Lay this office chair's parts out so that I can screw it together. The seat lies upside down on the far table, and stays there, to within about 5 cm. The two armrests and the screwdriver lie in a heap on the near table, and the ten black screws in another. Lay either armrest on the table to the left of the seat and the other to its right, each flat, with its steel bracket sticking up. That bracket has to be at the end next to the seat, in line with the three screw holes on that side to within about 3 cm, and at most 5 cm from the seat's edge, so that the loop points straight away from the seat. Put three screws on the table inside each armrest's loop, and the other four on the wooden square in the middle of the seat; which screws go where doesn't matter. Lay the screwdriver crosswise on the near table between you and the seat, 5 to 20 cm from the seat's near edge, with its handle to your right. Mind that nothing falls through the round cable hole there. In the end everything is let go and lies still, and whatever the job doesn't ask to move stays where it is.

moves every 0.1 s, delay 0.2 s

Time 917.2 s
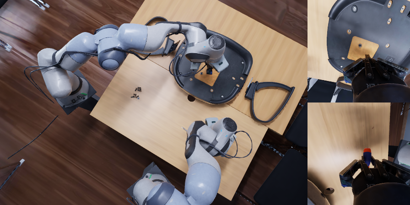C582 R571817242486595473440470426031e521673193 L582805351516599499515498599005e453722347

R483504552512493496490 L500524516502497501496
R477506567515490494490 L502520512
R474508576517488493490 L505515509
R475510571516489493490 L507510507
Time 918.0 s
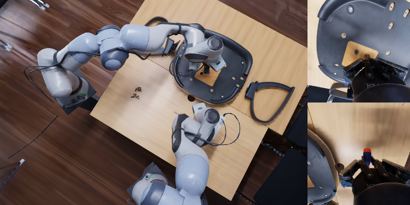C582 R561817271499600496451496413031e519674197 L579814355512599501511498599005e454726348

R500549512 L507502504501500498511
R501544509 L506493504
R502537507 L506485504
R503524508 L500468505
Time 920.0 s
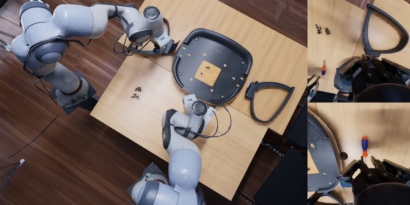C582 R546814283500600500447500415035e515674199 L504796380511599499514499599028e402675338

R414490532499511500500 L437485520502497495500
R416488535499511500500 L455487515502497495500
R417488538499511500500 L468488511501497495500
R421490539499511500500 L481489506500498495500
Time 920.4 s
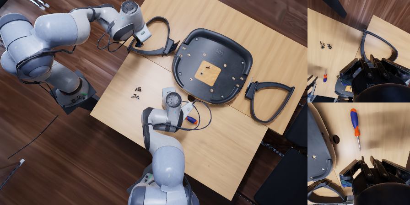C582 R518811292500600500438500422030e509674199 L481794386510599501513498599028e391671326

R424495539499510500500 L490490504500498495500
R434500537499508500500 L494490503500498495500
R442503535498507500500 L496490503500498495500
R455510531498506500500 L497490503500498495500
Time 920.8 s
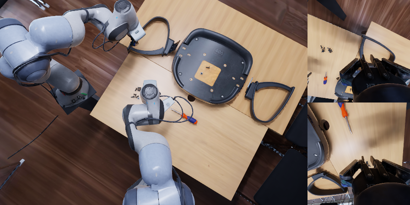C582 R493806300500600501430501429030e506674201 L476794387510599502513497599028e388671322

R465516527498505500500 L497490503500498495500
R479521521499503500500 L497490503500498495500
R489523516 L497490503500498495500
R495519513 L497490503500498495500
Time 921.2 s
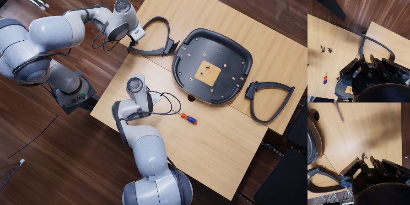C582 R479806305499600500425500434030e505677208 L476794387510600502513497599028e388671322

R497513513 L496491503500498495500
R498508513 L497493502500498496500
R499506513 L498496500
R499505512 L501499499
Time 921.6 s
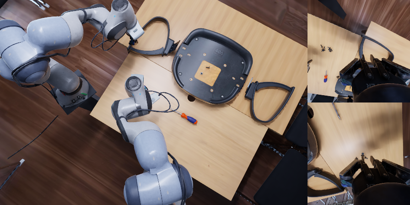C582 R478810306499600498425498434030e506678212 L475792388513599502512497599028e387671320

R499506512 L503500498
R499506511 L503501499
R499506511 L503501499
R499506511 L503501499
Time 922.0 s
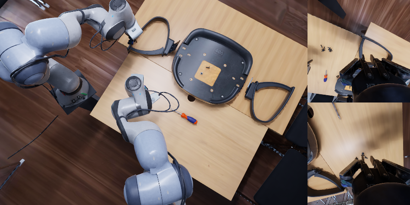C582 R478810306499600499425498434030e506678212 L474791388513599502511496599028e386671319

R499506511 L504501499
R499506511 L504500499
R498506510 L503501499
R498505508 L503501499
R498504505 L503501499
R499501503 L503501499
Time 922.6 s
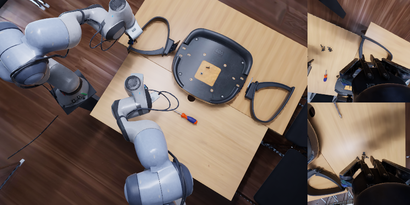C582 R478811308500600500425500434030e506679213 L474791388514599502511496599028e386671319

R499499501 L503501498
R500498500 L503501498
R500498499 L502501498
R500498498 L502501499
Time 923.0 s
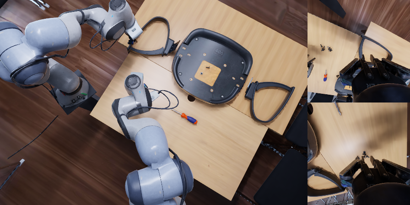C582 R477812309499600499425499434030e506680215 L474791388514599502511496599028e386671319

R500498498
R500498498 L502500499
R500498498 L502501499
R500498498 L502501499
R500498498 L502501499
R500498498 L502501499
R501498498 L502501499
R501498498 L502501499
R501498498
R501498498
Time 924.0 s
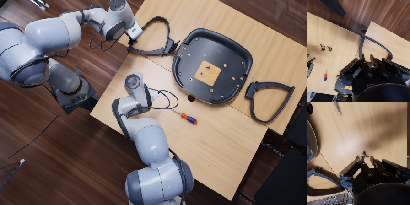C582 R477812309499600500425499434030e506680215 L475791388514599502511496599028e386671319

R501498498
R501498498
R501508499
R501517499
R500526500
R499534501
